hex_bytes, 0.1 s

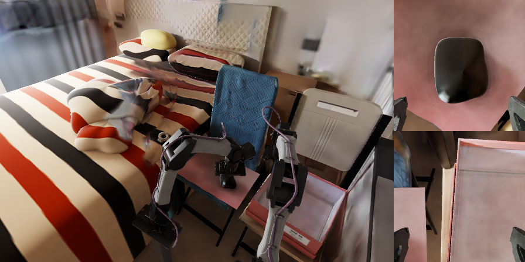R 392 732 701, 23 93 28, 80 -2 -60, 89. L 159 794 695, 2 94 35, 100 -2 -2, 90. Camera 911, 0 60 80, 100 0 0

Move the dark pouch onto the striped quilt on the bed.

7FF7FF8058008008000007F28108178047FC7EF000
